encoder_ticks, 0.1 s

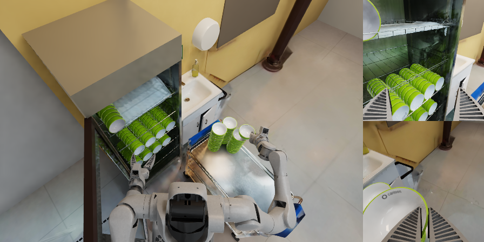R joints -62 -48 24 -116 89 -59 -42, 554 -466 379, 71 -12 -70, -25 -96 -9, 12. L joints 128 -4 -9 -164 -6 17 -6, 339 261 444, 93 0 -37, 0 -100 0, 119. Camera -117 15 1568, 54 2 -84, 4 -100 0
1345,1499,2319,729,3065,1372,1569,12,3502,2008,1947,187,1979,2245,1980,119

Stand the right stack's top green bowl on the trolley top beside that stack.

1252,1503,2389,697,3068,1386,1584,0,3502,2008,1947,187,1979,2245,1980,119
